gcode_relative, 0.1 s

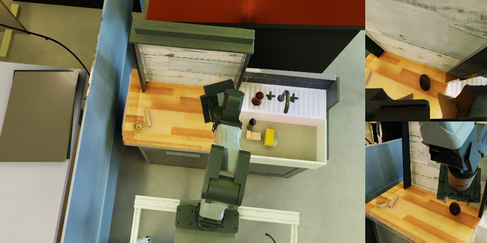R 373 -3 170, 66 25 -71, 36 -93 1, 63. Camera -35 76 1418, 27 3 -96, 10 -100 0

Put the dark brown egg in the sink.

G91 G1 X10.9 Y3.2 Z-3.7 A0.0 B-0.8 C0.1 S62.6
